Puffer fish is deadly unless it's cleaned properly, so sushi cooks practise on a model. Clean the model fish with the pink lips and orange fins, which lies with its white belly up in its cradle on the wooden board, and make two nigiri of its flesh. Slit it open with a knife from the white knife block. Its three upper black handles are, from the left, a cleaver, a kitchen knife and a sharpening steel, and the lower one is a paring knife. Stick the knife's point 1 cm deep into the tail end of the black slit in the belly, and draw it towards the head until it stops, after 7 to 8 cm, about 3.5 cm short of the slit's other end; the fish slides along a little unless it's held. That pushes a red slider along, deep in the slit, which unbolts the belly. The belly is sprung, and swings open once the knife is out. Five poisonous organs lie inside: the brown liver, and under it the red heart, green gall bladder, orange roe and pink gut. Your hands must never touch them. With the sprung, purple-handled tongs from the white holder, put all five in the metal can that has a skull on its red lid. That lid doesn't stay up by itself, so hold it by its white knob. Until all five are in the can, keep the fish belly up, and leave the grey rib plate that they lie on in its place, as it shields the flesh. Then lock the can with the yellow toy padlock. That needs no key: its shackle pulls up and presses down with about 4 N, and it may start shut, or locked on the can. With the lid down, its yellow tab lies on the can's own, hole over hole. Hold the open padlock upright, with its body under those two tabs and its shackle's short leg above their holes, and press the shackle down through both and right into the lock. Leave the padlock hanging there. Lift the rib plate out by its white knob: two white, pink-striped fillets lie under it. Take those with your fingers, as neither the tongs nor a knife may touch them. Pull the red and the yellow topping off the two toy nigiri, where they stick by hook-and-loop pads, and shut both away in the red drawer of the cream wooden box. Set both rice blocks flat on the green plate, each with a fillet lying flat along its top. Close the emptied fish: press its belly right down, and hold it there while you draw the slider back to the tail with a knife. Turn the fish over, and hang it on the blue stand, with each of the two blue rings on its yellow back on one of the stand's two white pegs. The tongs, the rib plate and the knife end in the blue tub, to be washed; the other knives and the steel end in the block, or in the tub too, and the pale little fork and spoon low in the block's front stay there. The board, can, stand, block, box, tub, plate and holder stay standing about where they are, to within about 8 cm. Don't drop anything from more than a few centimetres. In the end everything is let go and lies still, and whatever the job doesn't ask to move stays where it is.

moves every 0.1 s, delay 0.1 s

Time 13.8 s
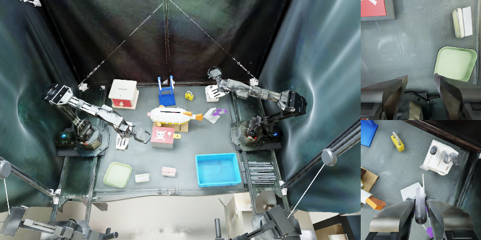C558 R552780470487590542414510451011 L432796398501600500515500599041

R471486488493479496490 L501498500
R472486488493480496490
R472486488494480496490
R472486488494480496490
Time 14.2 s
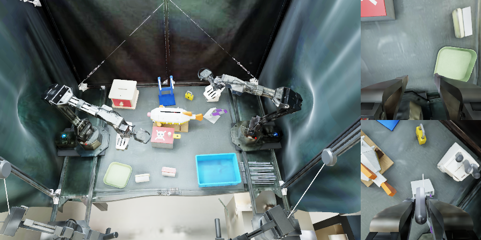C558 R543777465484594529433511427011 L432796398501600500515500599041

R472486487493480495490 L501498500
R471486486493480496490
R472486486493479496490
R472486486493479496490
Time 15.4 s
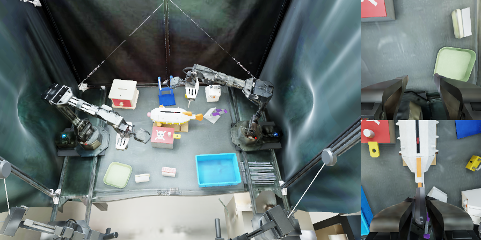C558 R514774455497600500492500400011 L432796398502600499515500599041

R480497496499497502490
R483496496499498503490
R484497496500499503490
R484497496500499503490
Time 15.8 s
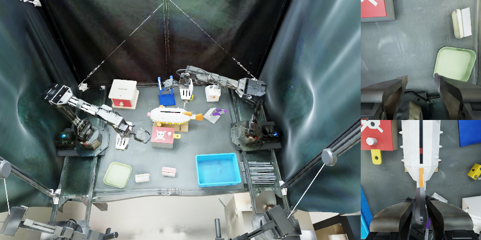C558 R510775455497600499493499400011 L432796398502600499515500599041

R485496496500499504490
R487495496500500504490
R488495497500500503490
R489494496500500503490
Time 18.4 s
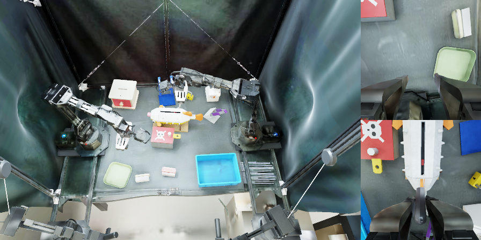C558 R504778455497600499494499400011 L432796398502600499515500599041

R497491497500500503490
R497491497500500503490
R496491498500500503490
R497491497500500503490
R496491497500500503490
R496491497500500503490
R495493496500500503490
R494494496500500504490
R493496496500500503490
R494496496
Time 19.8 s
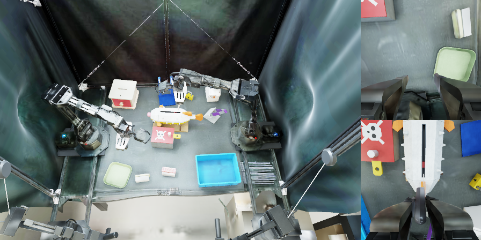C558 R502779454496600499494499400011 L432796398502600499515500599041

R497501495
R498501496
R498501496
R498502496
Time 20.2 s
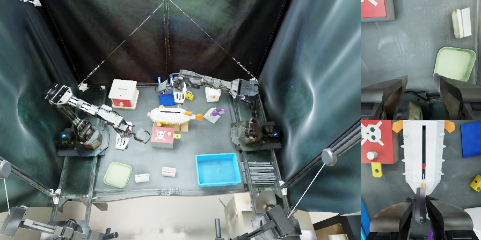C558 R502781454496600499494499400011 L432796398502600499515500599041

R498500496
R498500497
R499502496
R498500496
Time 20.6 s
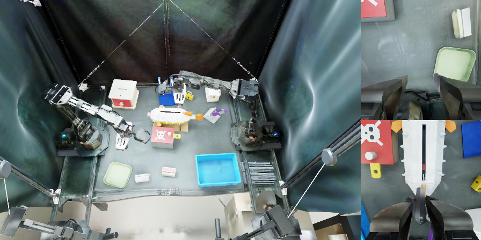C558 R502783454496600499494499400011 L432796398502600499515500599041

R498500496
R498501496
R498501496
R498500496
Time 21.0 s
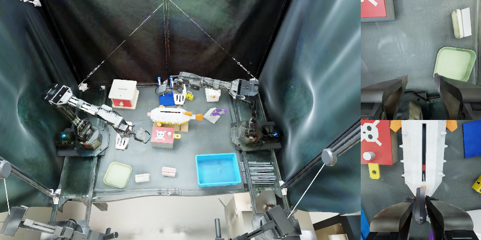C558 R502785454496600499493499400011 L432796398502600499515500599041

R498500496
R498499496
R499500496
R498501496
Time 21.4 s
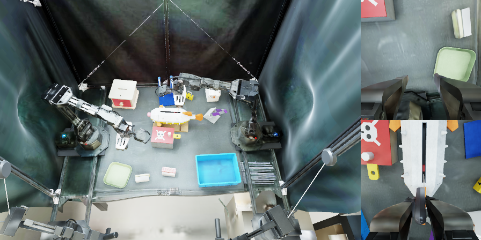C558 R502787454496600499493499400011 L432796398502600499515500599041

R498499497
R500500500500500500490
R500500500
R499499499
R499498498
R500497498
R499497499
R498496498
R498494499
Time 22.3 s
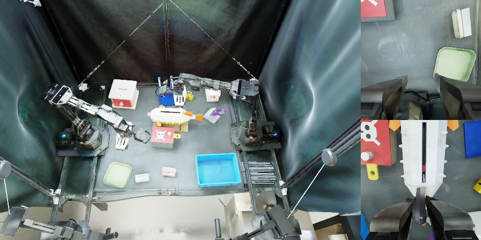C558 R502787454496600500494499400011 L432796398502600499515500599041

R498494498
R492494499
R486494499
R482494499
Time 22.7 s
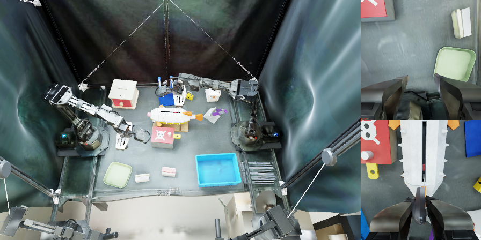C558 R502787454498600499494499400011 L432796398502600499515500599041

R480494498
R479494498
R478494498500500503490
R478494498500500503490
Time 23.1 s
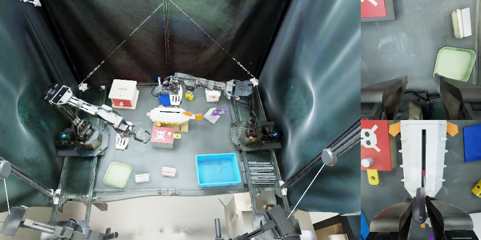C558 R496787455499600499494499400011 L432796398502600499515500599041

R478493499500500503490
R478493498500500503490
R478492498500500504490
R478492499500500504490
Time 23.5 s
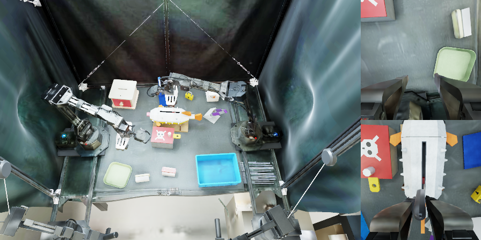C558 R491787455500600499494499400011 L432796398502600499515500599041

R478491499500500504490
R480491498500500504490
R481489497500500504490
R484490498500501504490
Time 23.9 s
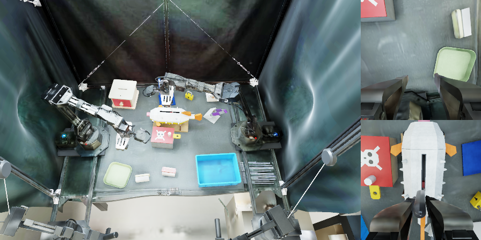C558 R485788456500600499494499400011 L432796398502600499515500599041

R488490497500500504490
R490490497500500504490
R489490498500500504490
R489490497500500504490
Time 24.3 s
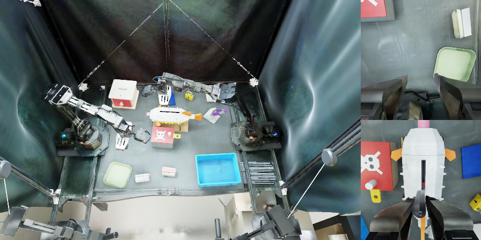C558 R483788456500600499494499400011 L432796398502600499515500599041

R489490497500500504490
R489491498500500504490
R490490497500500504490
R493489497500500504490
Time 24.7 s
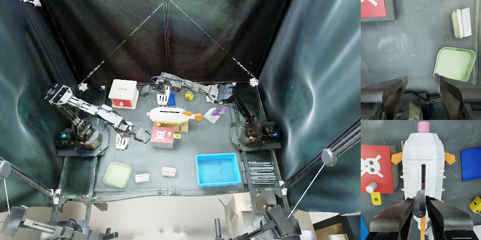C558 R481788456500600499494499400011 L432796398502600499515500599041

R494489497500500504490
R495490496500500504490
R495490497500500504490
R495489497501500505490
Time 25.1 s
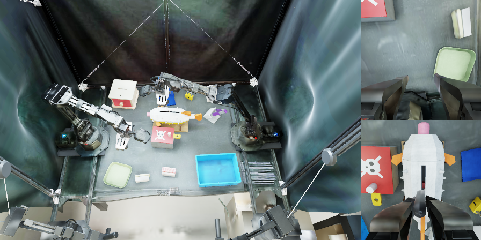C558 R481788456500600499494499400011 L432796398502600499515500599041

R495490497500500504490
R495490497500500504490
R496489498500500504490
R495489497500500504490
R496489497500500504490
R496489498500500504490
R496489497500500504490
R496489497500500504490
R496489497500500504490
R496489498500500504490
R496489498500500504490
R496489497500500504490
R496489498500500504490
R496489498500500504490
R496489497500500504490
R496489497500500504490
R496490498500500504490
R496489497500500504490
R496490497500500504490
R496490497500500504490
R492490498500500504490
R488489497500500504490
R489489498500500504490
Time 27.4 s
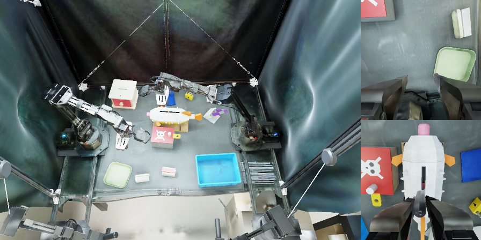C558 R480788456500600499494499400011 L432796398502600499515500599041

R490489497500500504490
R489489497501500504490
R489489498500500504490
R489488498500500505490
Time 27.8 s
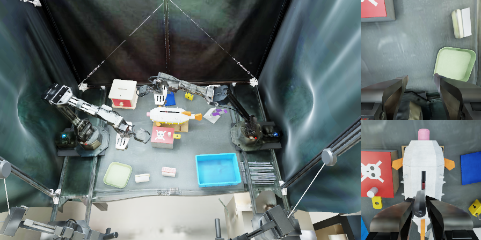C558 R477788456500600499494499400011 L432796398502600499515500599041

R489488498500500505490
R489488497500500504490
R491488498501501504490
R493487498501501505490
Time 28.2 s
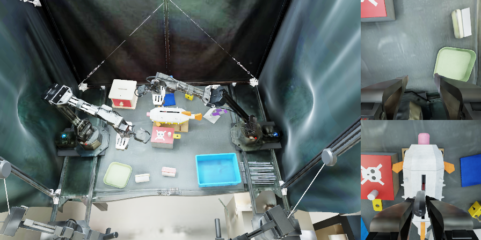C558 R475788456501600499494499400011 L432796398502600499515500599041

R494487497500500505490
R494487498500500505490
R495487497500500505490
R496486498500500505490
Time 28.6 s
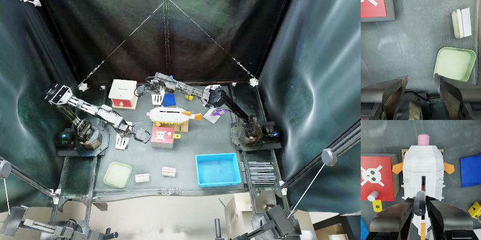C558 R475788456501600499494499400011 L432796398502600499515500599041

R495486497500500506490
R495487497500500506490
R496486498500500505490
R497485497501500505490
R497484497501500505490
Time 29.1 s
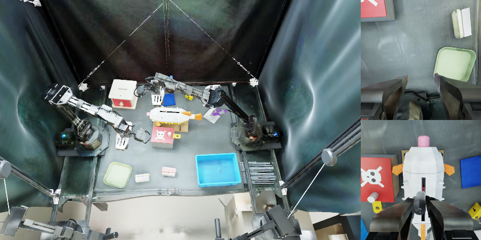C558 R474789456500600499494499400011 L432796398502600499515500599041

R497486497500500505490
R497485497500500505490
R497485497500500505490
R498485497500500504490
R497485497500500505490
R497485497500500505490
R497485497500500505490
R498486497500500504490
R498485497500500504490
R498486497500500504490
R497486497500500505490
R497486497500500504490
R497486497500500504490
R497487497500500504490
R497486497500500505490
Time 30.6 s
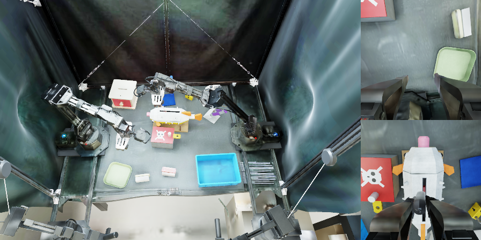C558 R474788456500600499494499400011 L432796398502600499515500599041

R497487497500500505490
R508466497500500512490
R518444496500501519490
R535434494500500519490
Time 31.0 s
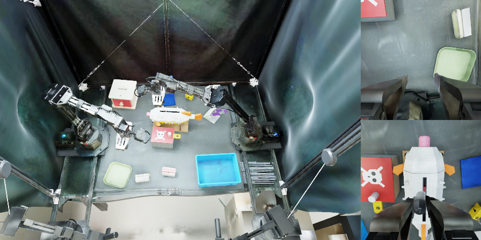C558 R476784455494600499494499400011 L432796398502600499515500599041

R547439493500501514490
R548454490500500508490
R544464490500500506490
R541470491500500504490
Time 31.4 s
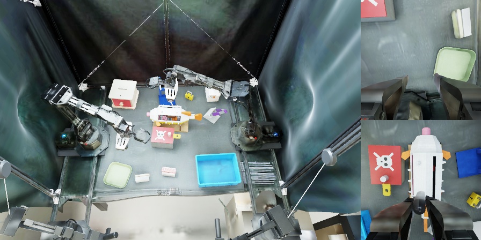C558 R492769452484599500493499400011 L432796398502600499515500599041

R528478495500500504490
R525483487500500505490
R526489478500500506490
R529489471500499508490
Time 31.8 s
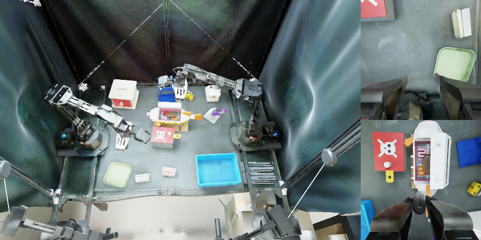C558 R502766449482598500493499400011 L432796398502600499515500599041

R519491476499498506490
R516496474500499506490
R515502469499500507490
R517503461500499509490
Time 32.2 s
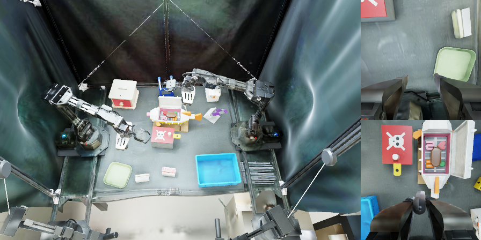C558 R508766440477597500494499400011 L432796398502600499515500599041

R511500470500498507490
R511501471500498507490
R514503469499499507490
R516505461499499508490
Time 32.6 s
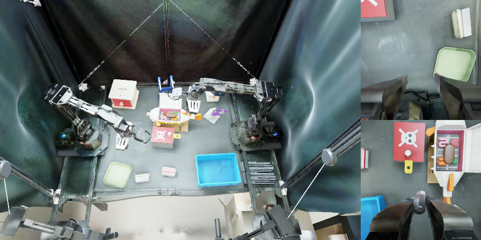C558 R513769430471596500495499400011 L432796398502600499515500599041

R512503470499498507490
R512502472500498507490
R513504469499499507490
R516506462499499508490
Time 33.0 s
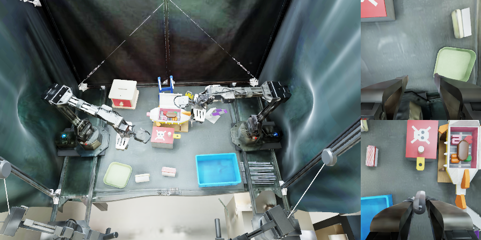C558 R519772418464593500496499400011 L432796398502600499515500599041

R511502470499498506490
R511503471499498506490
R513506470499499507490
R515506463500498508490
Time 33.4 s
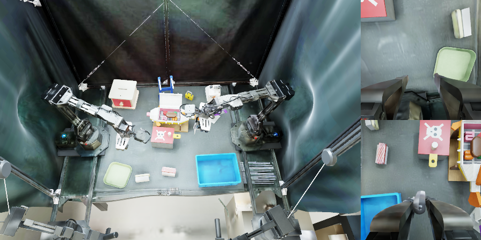C558 R523775409459591500496499400011 L432796398502600499515500599041

R511504472500498506490
R511504472500498506490
R512505470499499507490
R516508462499498507490
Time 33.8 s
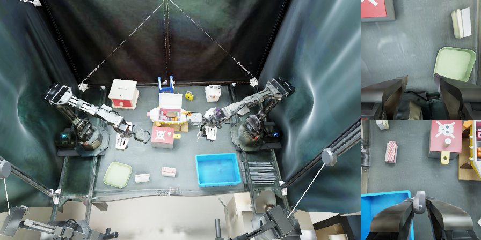C558 R527778399454589501497499400011 L432796398502600499515500599041

R512505471499497505490
R511505473500498506490
R511508472500499507490
R516511463500498507490
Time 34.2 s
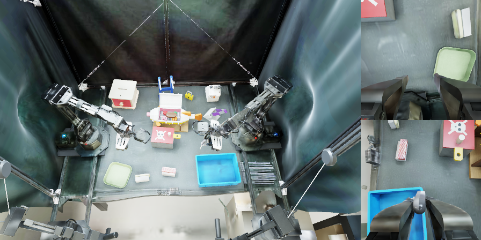C558 R533781387447585500498499400011 L432796398502600499515500599041

R512508472500497505490
R509516477500497504490
R507524480500499504490
R507525480500499504490
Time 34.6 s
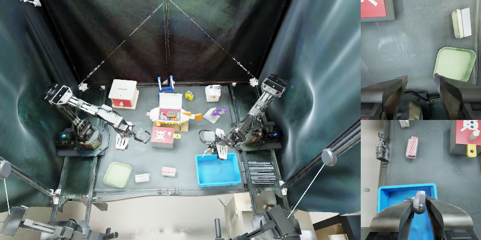C558 R536787381444583500499499400011 L432796398502600499515500599041

R506530485500498502490
R502535491
R500529495
R500531496
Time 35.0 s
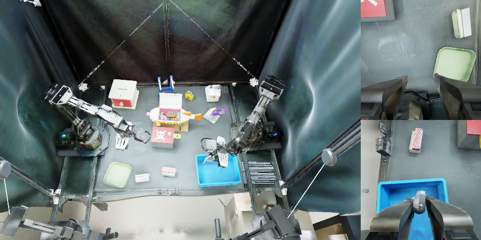C558 R537799378443582500500500400011 L432796398502600499515500599041

R501535497
R500526498
R502521497
R502520497
